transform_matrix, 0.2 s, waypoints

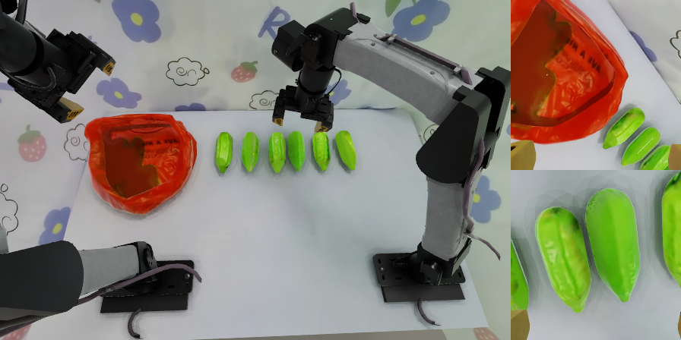R 329 -45 135, 1 2 -100, -22 -97 -2, 79. L 276 350 310, 45 -1 -89, 70 -62 36, 69. Camera -51 93 640, 45 -4 -89, -4 -100 3
right matrix: 0.974 -0.224 0.013 0.329 -0.225 -0.974 0.019 -0.045 0.009 -0.021 -1.000 0.135; gripper: 0.079
left matrix: 0.556 0.698 0.452 0.276 0.786 -0.619 -0.011 0.350 0.272 0.361 -0.892 0.310; gripper: 0.069

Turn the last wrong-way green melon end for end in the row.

right matrix: 0.971 -0.233 0.052 0.329 -0.235 -0.971 0.052 -0.047 0.039 -0.063 -0.997 0.155; gripper: 0.080
left matrix: 0.550 0.700 0.456 0.276 0.790 -0.614 -0.011 0.350 0.272 0.366 -0.890 0.310; gripper: 0.070
